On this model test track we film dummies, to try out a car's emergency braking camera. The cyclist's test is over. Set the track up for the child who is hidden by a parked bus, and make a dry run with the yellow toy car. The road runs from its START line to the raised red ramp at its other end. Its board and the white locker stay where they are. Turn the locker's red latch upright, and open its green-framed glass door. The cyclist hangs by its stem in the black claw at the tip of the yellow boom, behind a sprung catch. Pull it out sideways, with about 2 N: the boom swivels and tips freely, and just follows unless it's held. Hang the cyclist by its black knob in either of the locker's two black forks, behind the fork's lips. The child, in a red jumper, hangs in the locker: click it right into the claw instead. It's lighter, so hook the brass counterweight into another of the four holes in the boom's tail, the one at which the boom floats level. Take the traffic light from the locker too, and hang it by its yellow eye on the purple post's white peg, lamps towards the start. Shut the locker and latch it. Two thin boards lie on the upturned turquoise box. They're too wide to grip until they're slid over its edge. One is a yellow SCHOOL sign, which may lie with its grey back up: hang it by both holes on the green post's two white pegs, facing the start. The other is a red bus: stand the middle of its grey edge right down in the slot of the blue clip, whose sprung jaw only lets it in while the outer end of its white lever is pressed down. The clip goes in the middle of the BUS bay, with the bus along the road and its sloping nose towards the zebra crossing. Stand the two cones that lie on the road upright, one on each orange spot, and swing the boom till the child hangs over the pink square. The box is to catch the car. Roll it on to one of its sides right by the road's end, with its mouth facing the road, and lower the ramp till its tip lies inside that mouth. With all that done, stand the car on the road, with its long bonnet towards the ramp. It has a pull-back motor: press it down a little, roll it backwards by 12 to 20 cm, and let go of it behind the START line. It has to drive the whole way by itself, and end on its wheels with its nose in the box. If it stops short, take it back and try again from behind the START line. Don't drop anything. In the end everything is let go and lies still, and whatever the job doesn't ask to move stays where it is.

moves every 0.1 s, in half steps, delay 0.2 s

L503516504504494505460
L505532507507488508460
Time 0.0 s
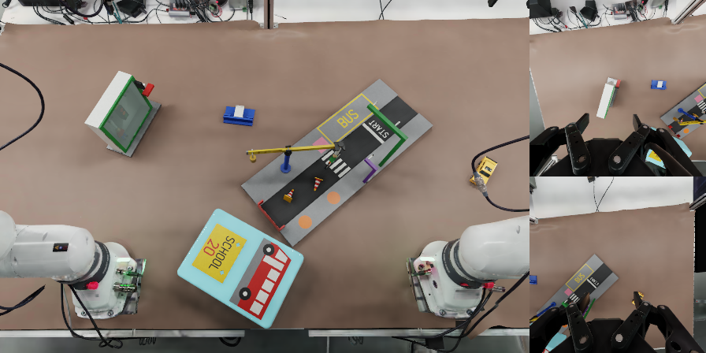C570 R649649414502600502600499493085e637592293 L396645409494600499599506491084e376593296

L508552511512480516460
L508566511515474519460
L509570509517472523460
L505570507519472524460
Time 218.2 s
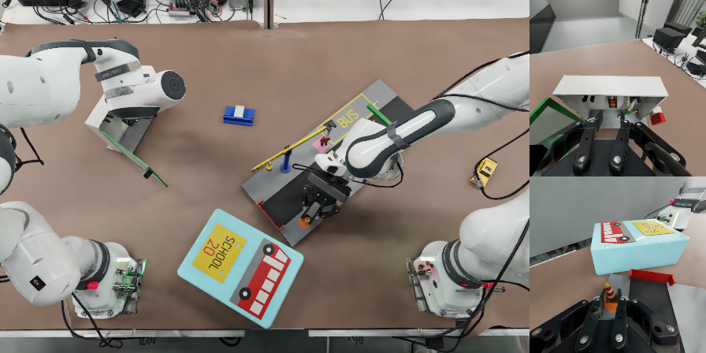C570 R530748303453563438421501561022e646626337 L386722390434570526536500593036e386594295

R495524509
R495520509
R493520508
R493520505
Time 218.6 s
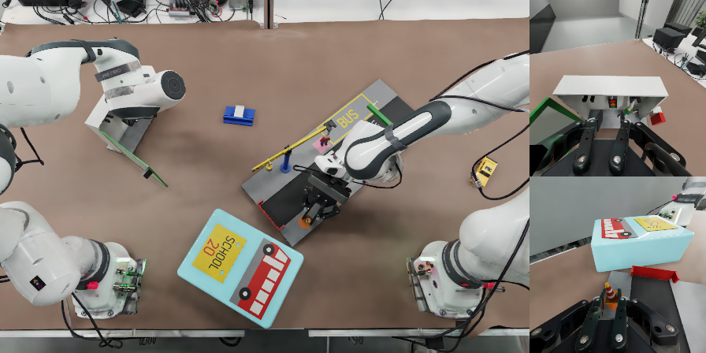C570 R531750303454564439421501561022e644626338 L386722390434570526536500593036e386594295

R493518505
R491514504
R491512504
R491510504
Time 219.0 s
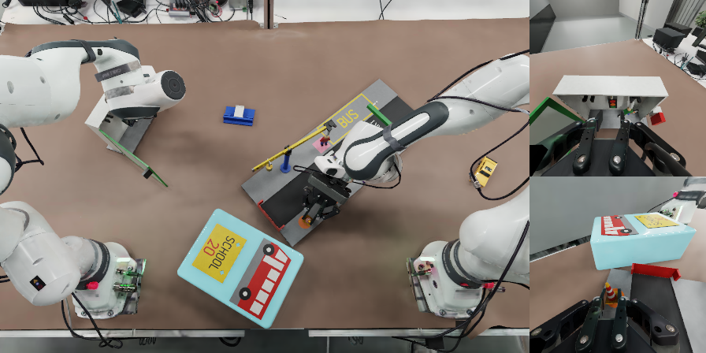C570 R531751303454565439421501561022e644626338 L386722390434570526536500593036e386594295

R491510504
R492510502
R490508501
R489504499
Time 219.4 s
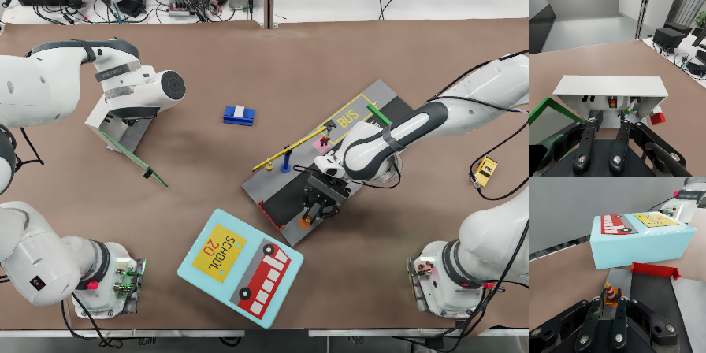C570 R531752304454565440421501561022e643627339 L386722390434570526536500593036e386594295

R492500498
R494500499
R498498499
hold
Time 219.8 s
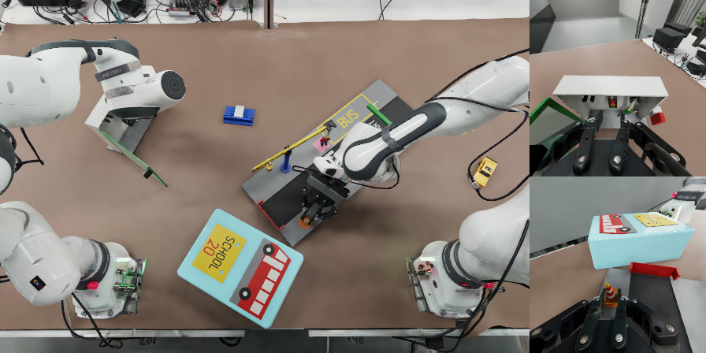C570 R530753304453563439421500561022e644629340 L386722390434570526536500593036e386594295

R504498502
R504498502
R504498500
R504498500
R504498500
R504498500
R504498500
R504498500503500499514
R504498500503500499514
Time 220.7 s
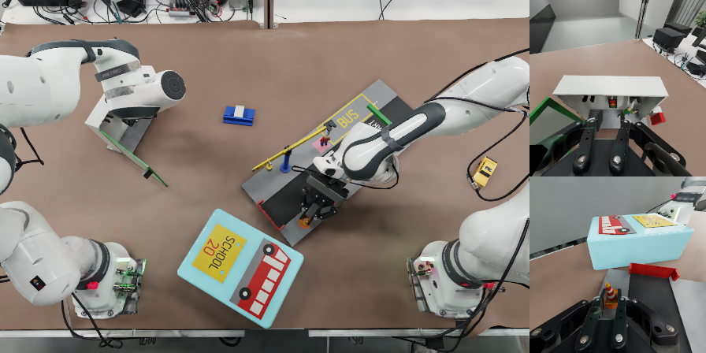C570 R529753304452563439421500562022e644630340 L386722390434570526536500593036e386594295

R504498500501500498514
R505498498501500498509
R505498498
R507498499
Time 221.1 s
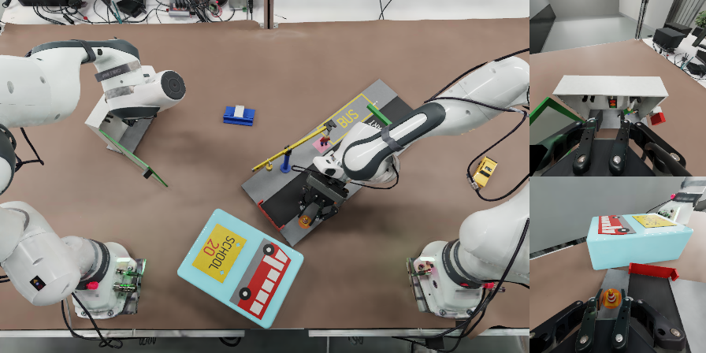C570 R529753304452563439421500562036e644630340 L386722390434570526536500593036e386594295

R507500499
R505500498
R505500498
hold
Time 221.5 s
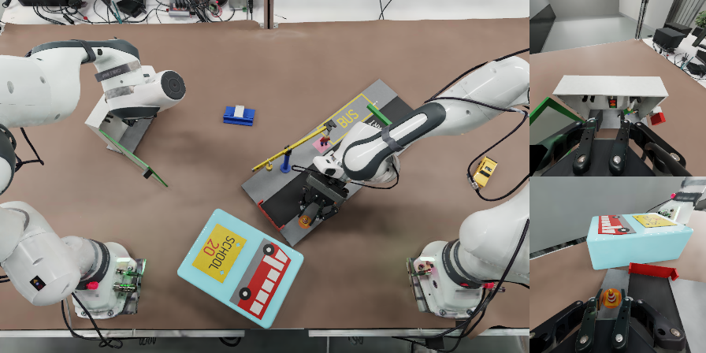C570 R530753304453564439421500562036e644629340 L386722390434570526536500593036e386594295

hold
hold
hold
hold
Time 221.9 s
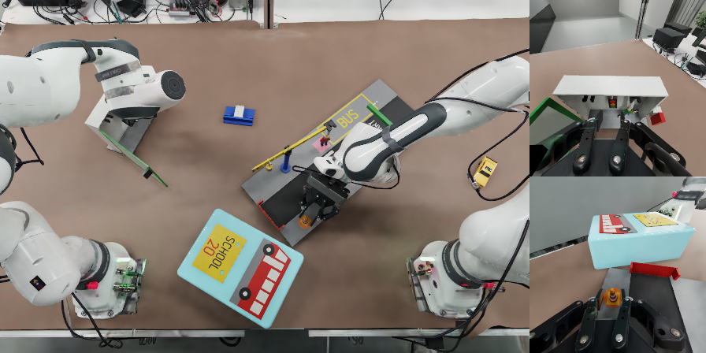C570 R530752304453564440421500562036e644629339 L386722390434570526536500593036e386594295

hold
R503492506
R509486512
R515478519
R520474522
R528460529
R533448532
R533444532
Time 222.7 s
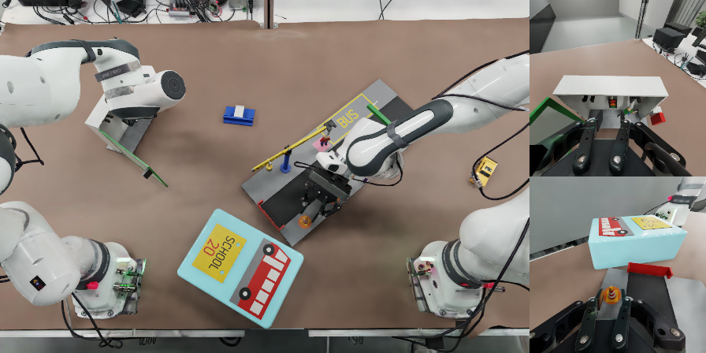C570 R532749307451563440422500562036e648626337 L386722390434570526536500593036e386594295

R532446529
R523466520
R513484509
R505496503
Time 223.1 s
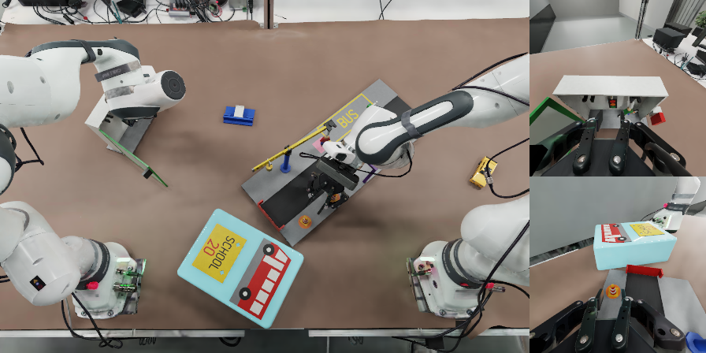C570 R536740312452563440422500562036e653622333 L386722390434570526536500593036e386594295

hold
R496498503
R495496504
R494496506
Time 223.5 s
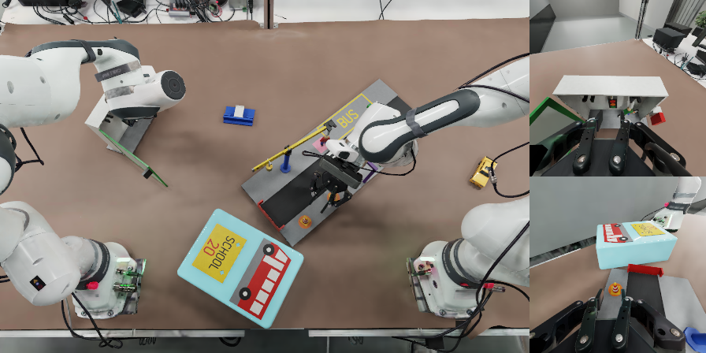C570 R537740312452564440422500562036e654620331 L386722390434570526536500593036e386594295

R494496506
R494498506
R494498506
R495498504
R496500503
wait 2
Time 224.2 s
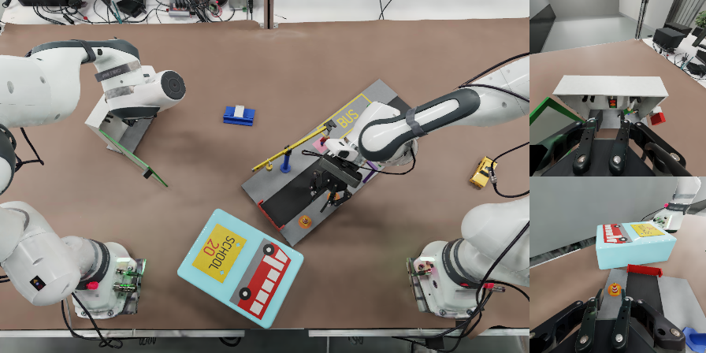C570 R537740312452564439421500562036e654620331 L386722390434570526536500593036e386594295

hold
hold
hold
hold
hold
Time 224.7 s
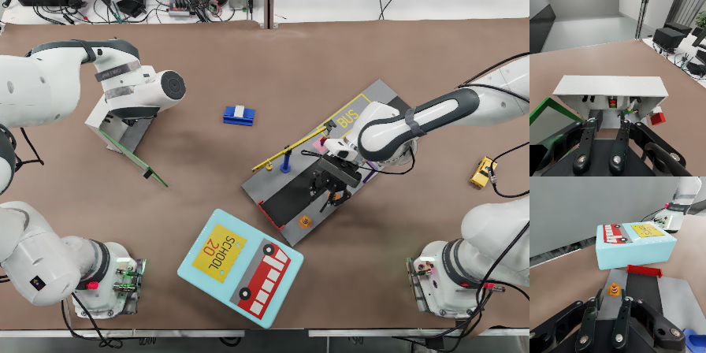C570 R536740312453564439421500561036e654620331 L386722390434570526536500593036e386594296

hold
L481516506
L466528511
L463532514500502500500
L463538518
L466538520501506498500
L472534519503506499500
L478526515503506499500
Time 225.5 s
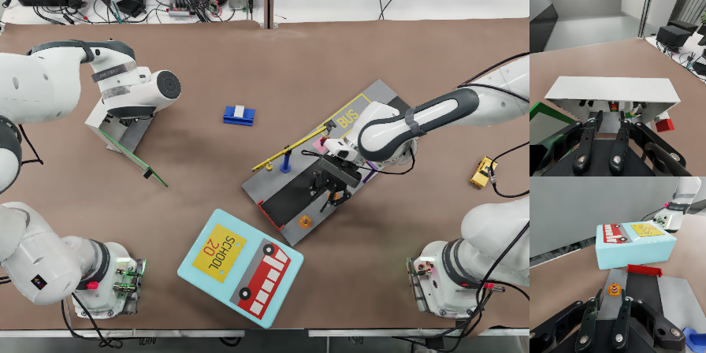C570 R537740312453564439421500562036e654620331 L381726391434571524535501594036e386595298

L481520515503506499500
L483518514504506500500
L485516515504506500500
L485516515504506500500
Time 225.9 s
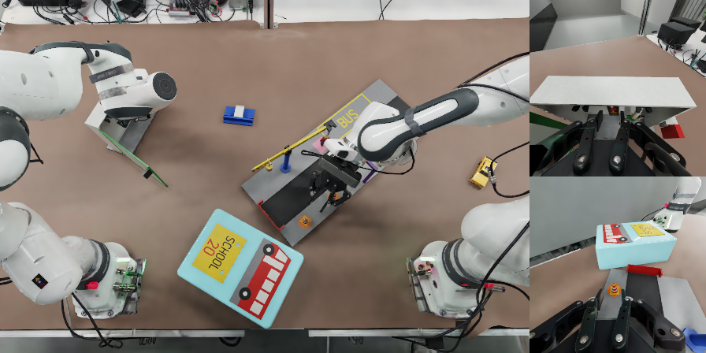C570 R537740312453564439421500562036e654620331 L377730392434571524535502593036e388596301

L483518514504504500500
L486516513504504500500
L489512512505504498500
L493508512505504498500
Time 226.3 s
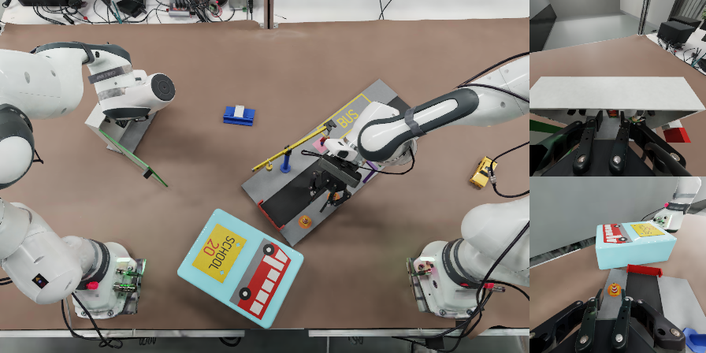C570 R537740312453564439421500562036e654620331 L376732393434571523536503593036e388596302

L496504511507504499500
L496504511507504499500
L496504511507504499500
L496504507
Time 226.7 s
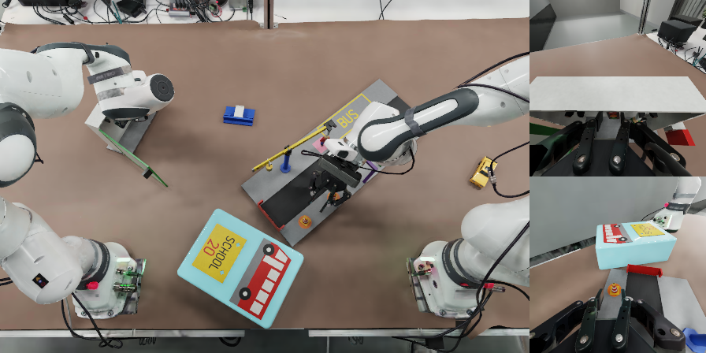C570 R537740312453564439421500562036e654620331 L375732394434571525537501593036e388597302

L497504501
L499502497
L502500496
hold
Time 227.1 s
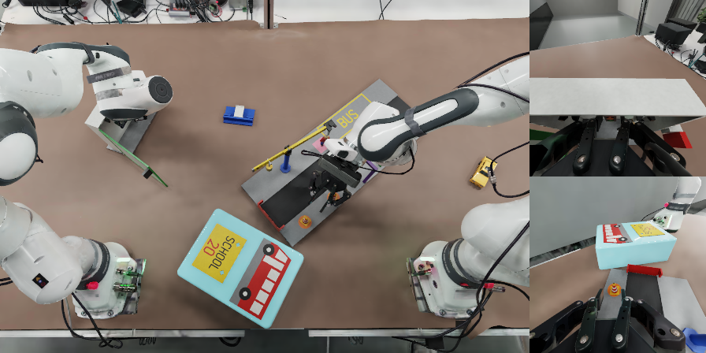C570 R537740312453564439421500562036e654620331 L375733395434571527537500593036e388597303

hold
hold
hold
hold
hold
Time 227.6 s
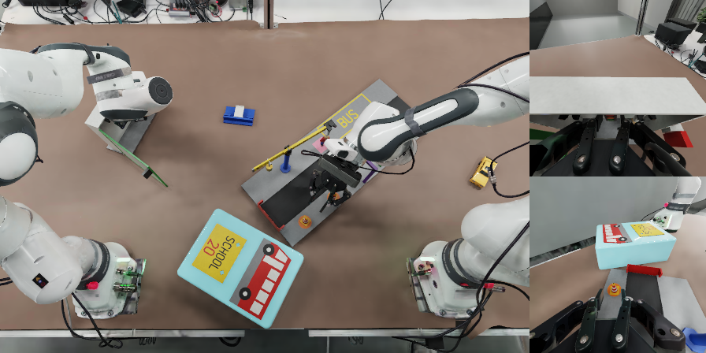C570 R537740312453564439421500562036e654620331 L375733394435571527538500593036e388597303

hold
L498498499500498500464
L499498497500498500464
L499498497500500500465
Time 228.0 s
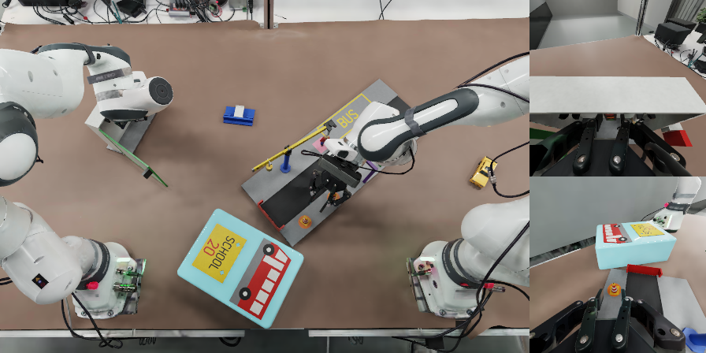C570 R537740312453564439421500562036e654620331 L375733395435571527538500593035e388597303

L499498497499500502476
L499498497497500501476
L499498497497500501476
hold
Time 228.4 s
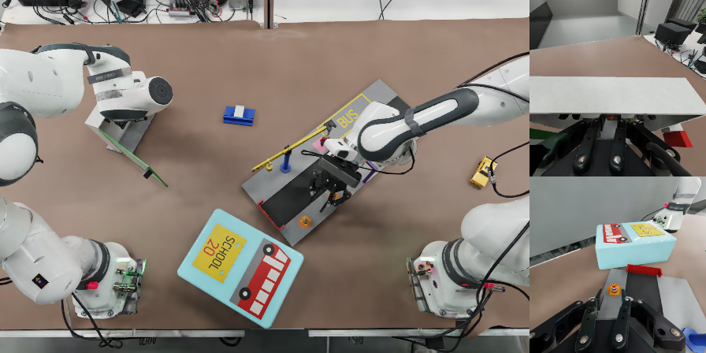C570 R537740312453564439421500562036e654620331 L375733394434571527538500593024e388597303

hold
hold
hold
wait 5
L503496499
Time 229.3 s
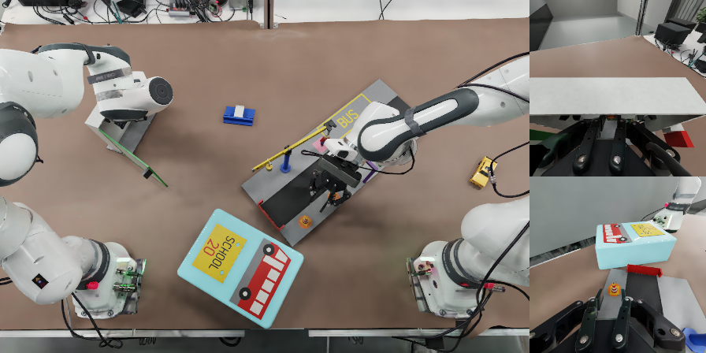C570 R537740312453564439421500562036e654620331 L375733394434570527538501593024e388597303

L503494499
L502492501
L502488501
L501490503
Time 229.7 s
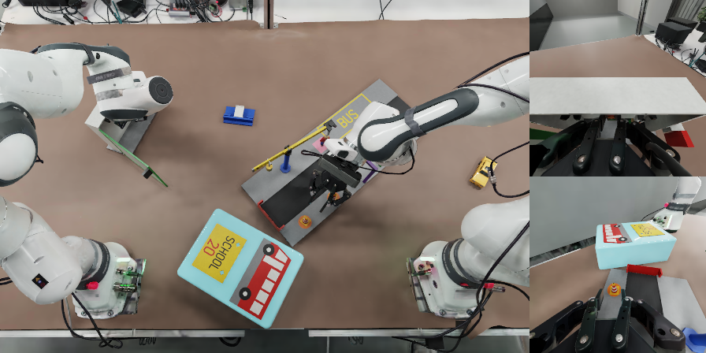C570 R537740312453564439421500562036e654620331 L375733394434571526537501593024e388597302

L501490503
L501492503
L501494503
L506494501
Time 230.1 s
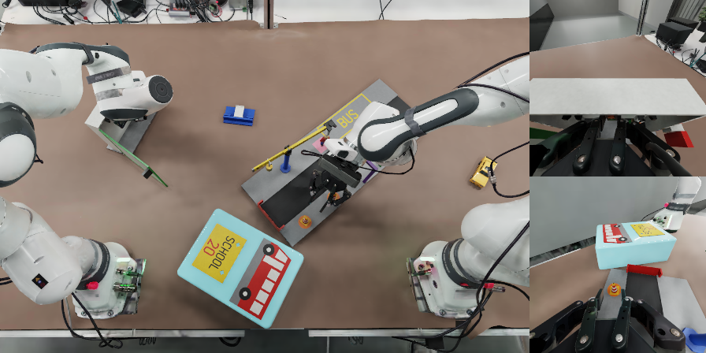C570 R537740312453564439421500562036e654620331 L375732394434571526537501593024e388597302

L513494498
L518494496
L521494495
L521494495
L521494495
L527494492
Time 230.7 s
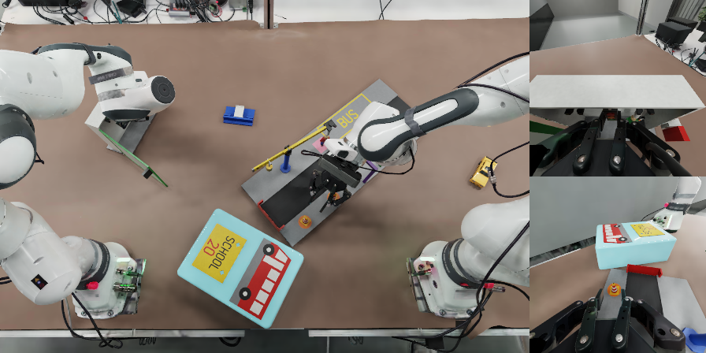C570 R537740312453564439421500562036e654620331 L377732393434571526537501593024e389597301

L533494490
L535494490
L528494495
L524494497
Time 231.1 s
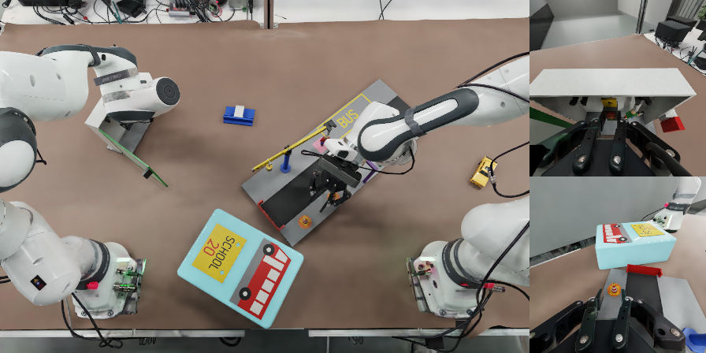C570 R537740312453564439421500562036e654620331 L382732391434571525538502593024e389596301

L519494499
L519494499
L521494500
L522494501505498498490
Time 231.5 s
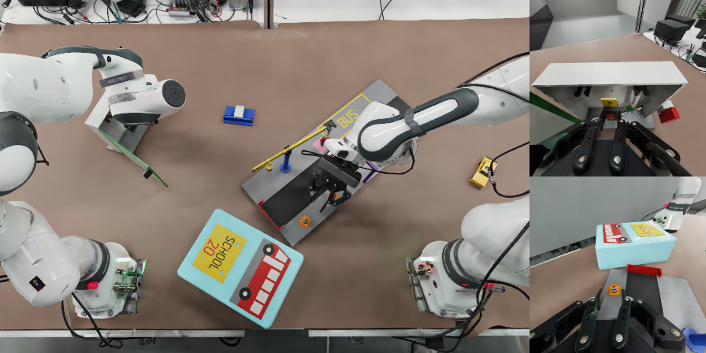C570 R537740312453564439421500562036e654620331 L385731389434571525538503592024e390596300

L522494501505498498490
L514494503507498499490
L509494505507496499490
L505494507506496501490
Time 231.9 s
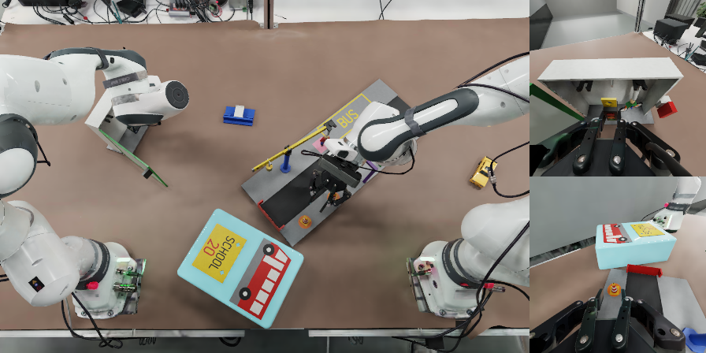C570 R537740312453564439421500562036e654620331 L387731388435571526539503592024e390596300

L503496506504496500490
L505496507505496498490
L505496507505498498490
L505496507
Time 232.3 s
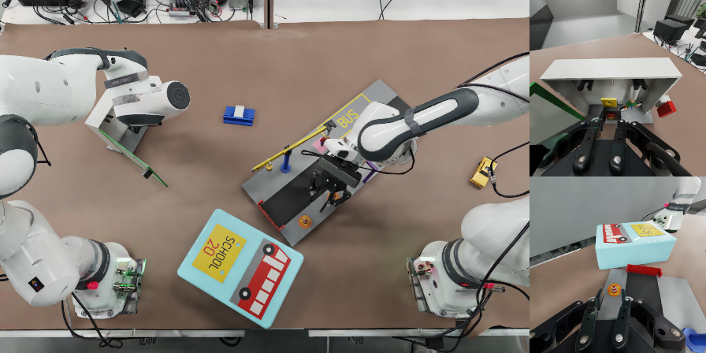C570 R537740312453564439421500562036e654620331 L387731388434571525538502592024e390596299

L502498505
L500498504
hold
hold
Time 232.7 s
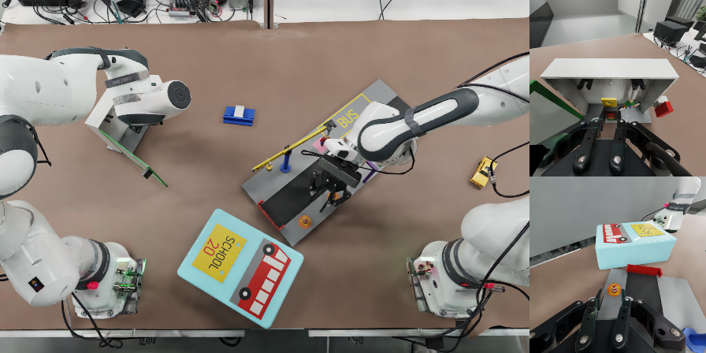C570 R537740312453564439421500562036e654620331 L388731389435571526537500593024e391596299

hold
hold
hold
hold
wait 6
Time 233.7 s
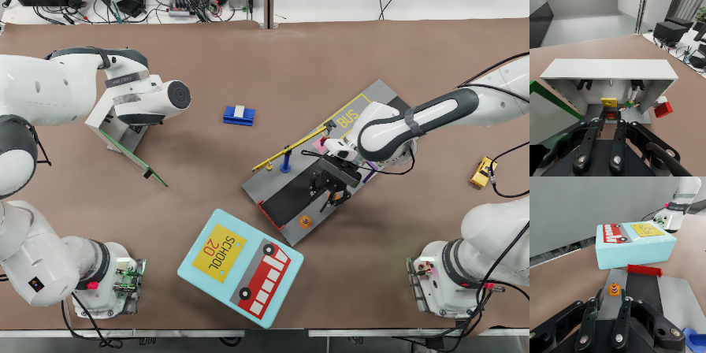C570 R537740312453564439421500562036e654620331 L388730389435571526538500593024e391596299

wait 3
L527504505500508500490
L551506512500516500490
L578508520500526500490
L596510525500530500490
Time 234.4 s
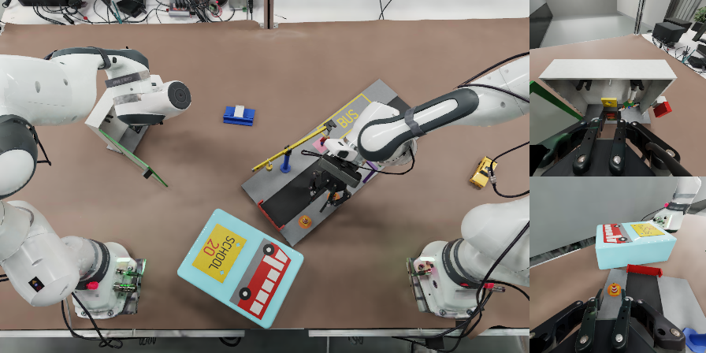C570 R537740312453564439421500562036e654620331 L390730390435571528540500592024e391596299

L582514522498526499490
L582518524497528501490
L584524530496530503490
L592528532496534503490
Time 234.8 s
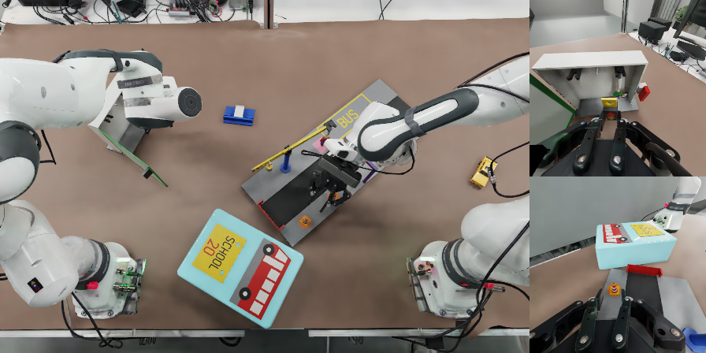C570 R537740312453564439421500562036e654620331 L402729391440571537551498586024e393596298

L600530534495536504490
L604530534495536504490
L606530535495536504490
L580528530495528504490
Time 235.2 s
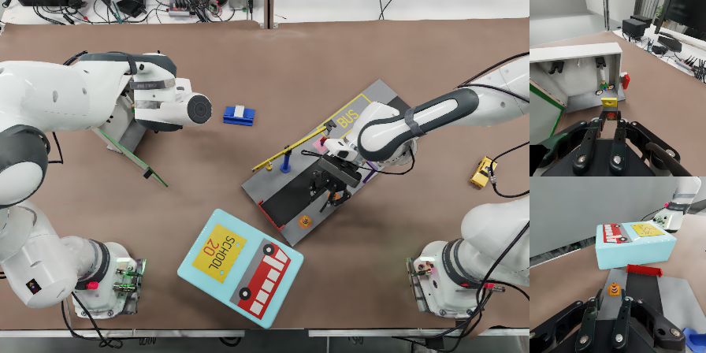C570 R537740312453564439421500562036e654620331 L415730395447571547564497577024e396598299

L578530529495528504490
L584530530495530504490
L572528526495526504490
L580528528495528504490
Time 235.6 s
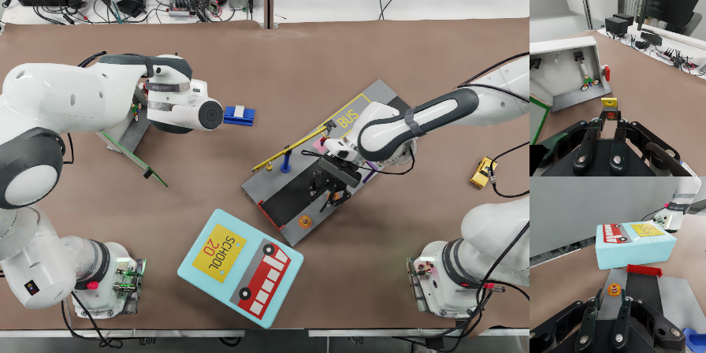C570 R537740312453564439421500562036e654620331 L426731398453571553574498567024e400600300

L589530528495530504490
L583530527496528503490
L589532528498530504490
L594534528498534504490
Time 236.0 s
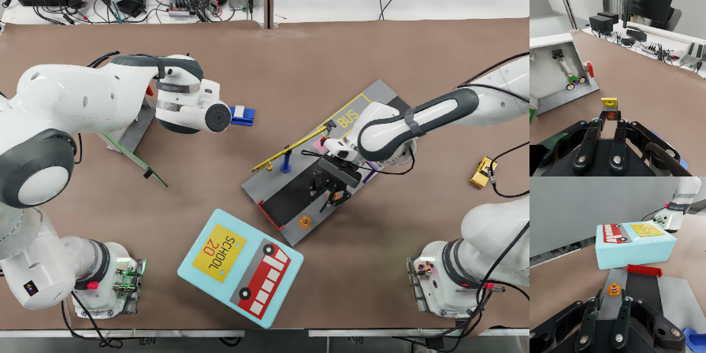C570 R537740312453564439421500562036e654620331 L437731401460571558581498558024e404601301

L573534524497526505490
L578534524497528505490
L586536526497530505490
L572532523497524505490
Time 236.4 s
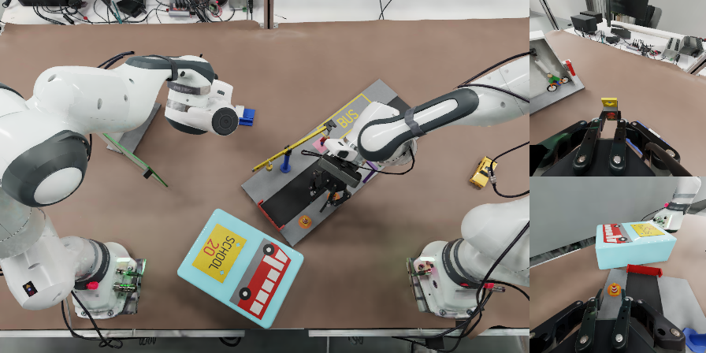C570 R537740312453564439421500562036e654620331 L447732403468570563588498547024e407604303

L578536524497526505490
L589538525497530505490
L574536522498526504490
L582538524498528504490
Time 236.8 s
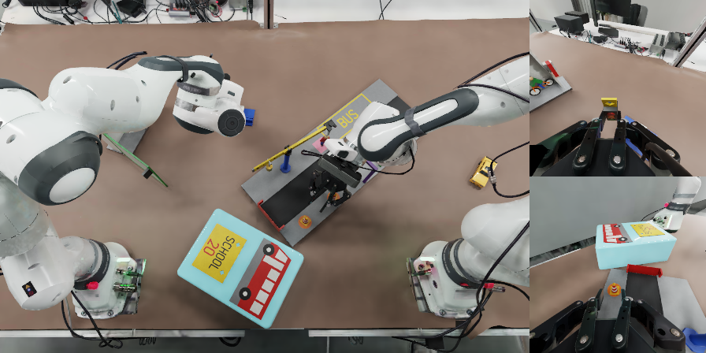C570 R537740312453564439421500562036e654620331 L457734406475570566593498537024e411607304

L589540525498532504490
L577538521498528504490
L585540524497528505490
L591542525497532505490
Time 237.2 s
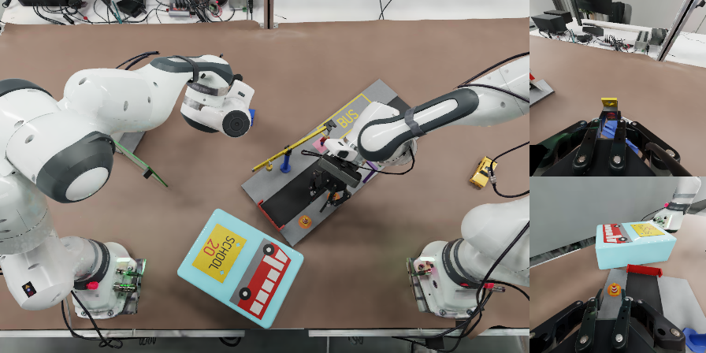C570 R537740312453564439421500562036e654620331 L468735408484570569597498525024e414610306

L587542524498530504490
L593544526500532504490
L598548526500534504490
L583544523500528504490
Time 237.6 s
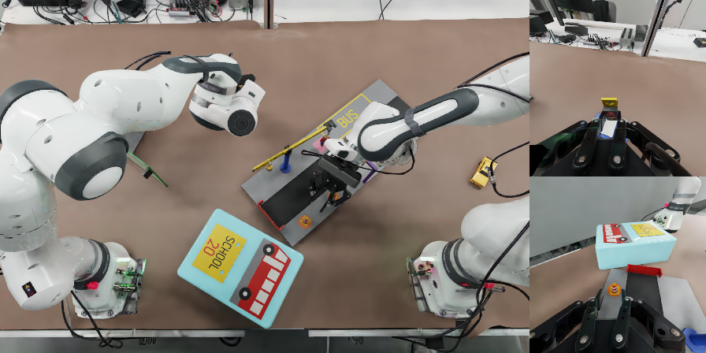C570 R537740312453564439421500562036e654620331 L478737411492571570599498513024e418614309

L590546524500530504490
L596546525500532504490
L578542520498528504490
L583544523498530504490
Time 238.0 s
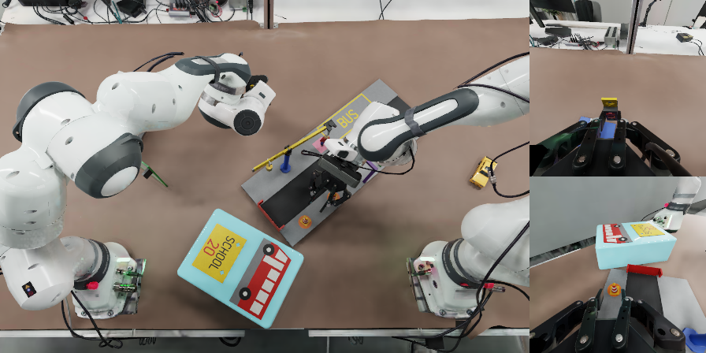C570 R537740312453564439421500562036e654620331 L489740413500570571600499501024e422619311

L590546524498532504490
L577544521499528502490
L583546523499530502490
L592550523499532502490
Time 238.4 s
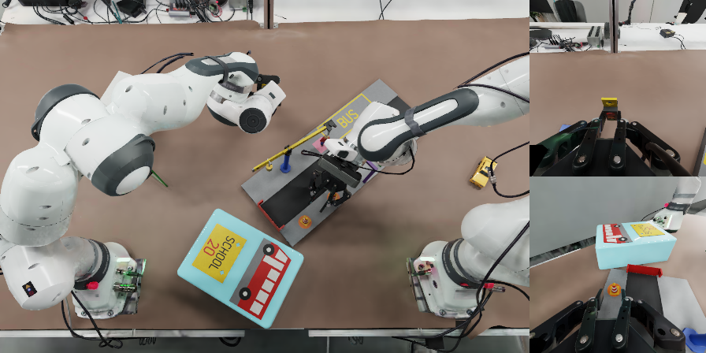C570 R537740312453564439421500562036e654620331 L500741416509570571599499489024e425625314

L577546517498528504490
L583548520499528502490
L582548517497528501490
L580546516497526501490
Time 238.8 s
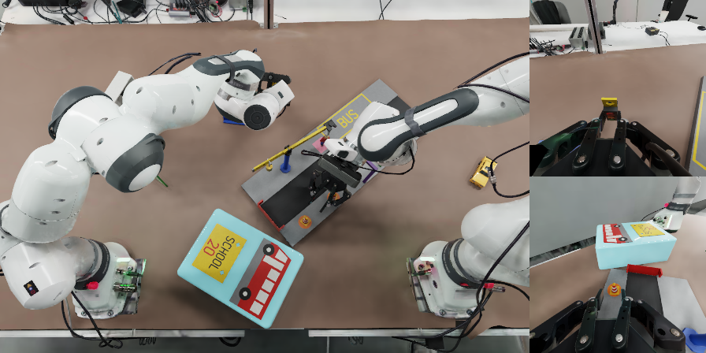C570 R537740312453564439421500562036e654620331 L509743418516570570597500477024e427631317

L572552514496522500490
L562556511496520500490
L553556506496518500490
L542558502496512500490
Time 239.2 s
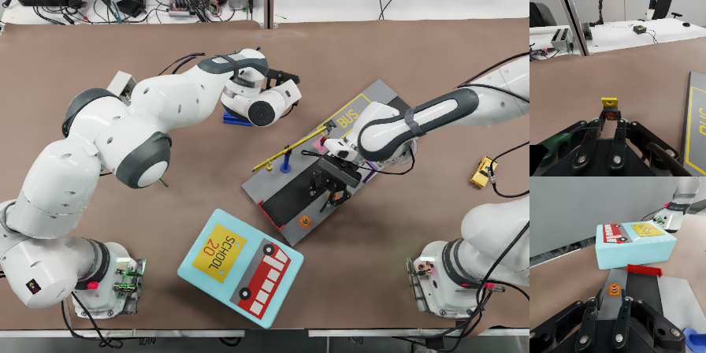C570 R537740312453564439421500562036e654620331 L517745421523570568595501468024e428637321

L532556499496510500490
L525556496496508500490
L522552494496506500490
L520548493498506499490
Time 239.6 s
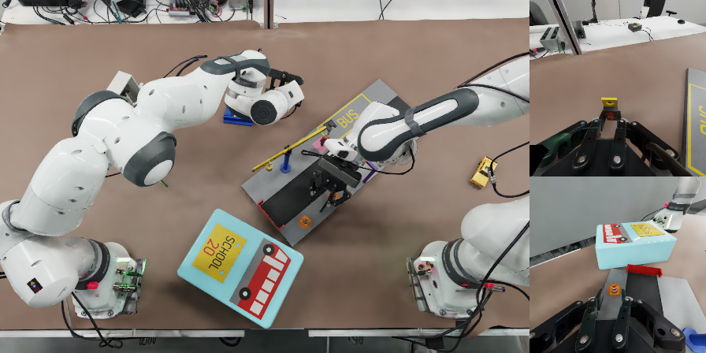C570 R537740312453564439421500562036e654620331 L520749422525570567594501465024e428642323

L519546494498506499490
L519544494
L517544493
L517540493
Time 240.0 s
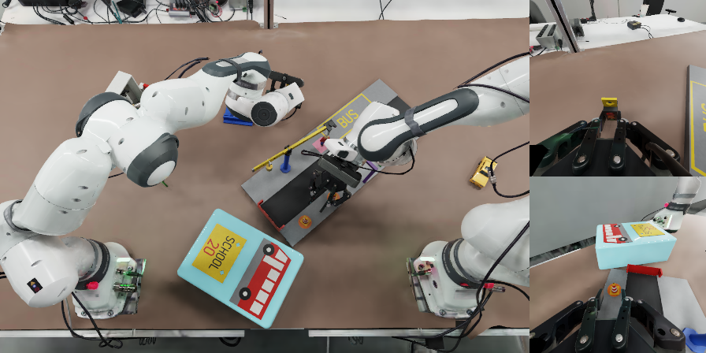C570 R537740312453564439421500562036e654620331 L520752422525570567593501464023e429644324

L518536492
L518532492
L518530492
L518530492
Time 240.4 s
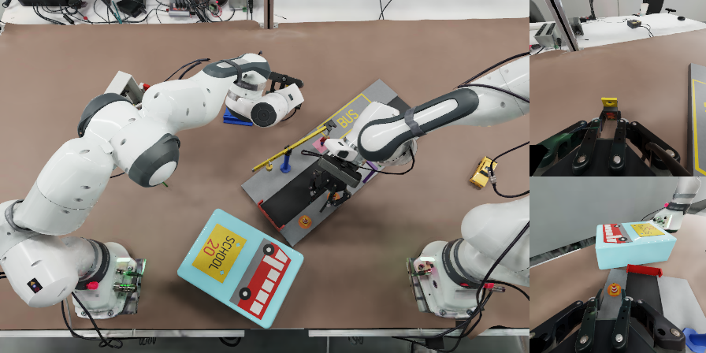C570 R537740312453564439421500562036e654620331 L520753422525570566593501464023e429645324

L518532492
L515530492
L512522495
L508510498
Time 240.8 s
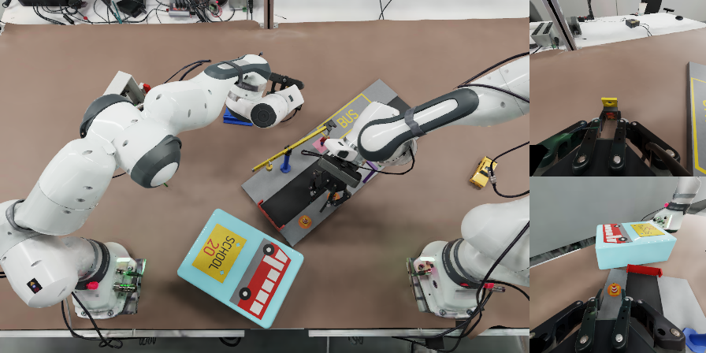C570 R537740312453564439421500562036e654620331 L521755421526571566593501462023e430647324

L503506499
L496506498
L495506497
L495506497
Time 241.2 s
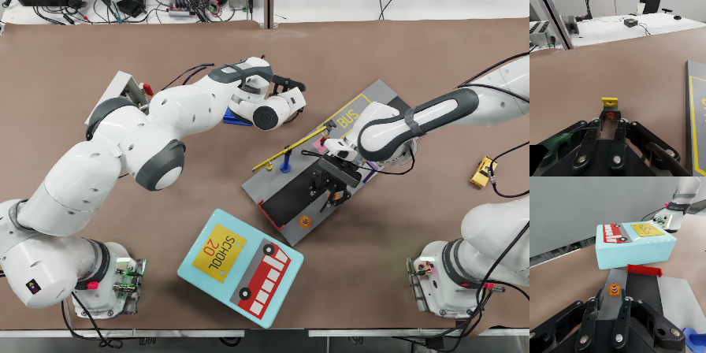C570 R537740312453564439421500562036e654620331 L523756421527570566593500462023e431649323

L495506497
L495506497
L495506497
L495506497
L495506497
L495506497
L495506497497500501519
L495506497497500501519
L495506497497500501519
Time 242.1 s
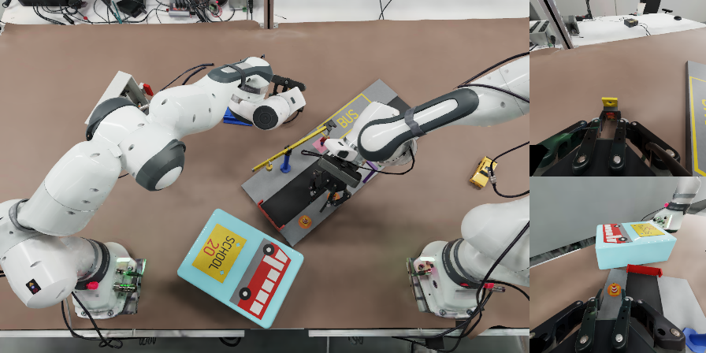C570 R537740312453564439421500562036e654620331 L523756421527570566593500462023e431649323

L496504498499500502513
L502490501
L507480504
L507480504
